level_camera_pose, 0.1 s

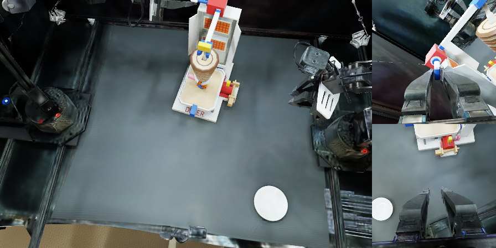R 285 591 313, -48 85 22, 41 0 91, 19. L 26 504 561, 96 0 -29, -18 79 -58, 9. Camera 802, 1 93 38, 100 -1 0
R571648328452585522541500591019 L506626390596500471482579442009

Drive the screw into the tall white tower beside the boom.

R571648328452585522541500591020 L506626390596500471482579442000
